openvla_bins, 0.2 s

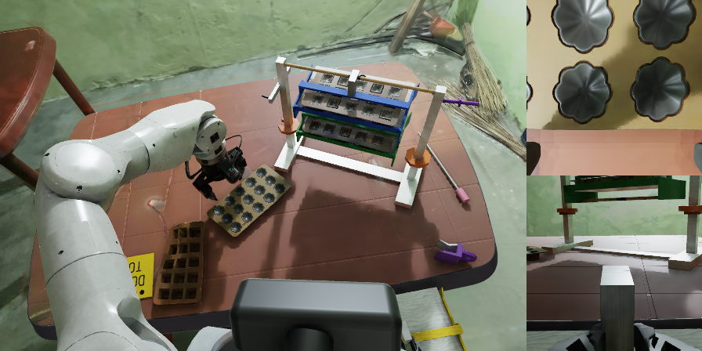R 275 325 716, -15 -79 60, 98 -20 -2, 14. L -99 29 994, 14 56 82, -72 62 -30, 82. Camera 851, -14 -55 -82

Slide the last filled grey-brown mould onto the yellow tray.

128 128 128 128 128 128 0 128 128 129 128 128 128 255
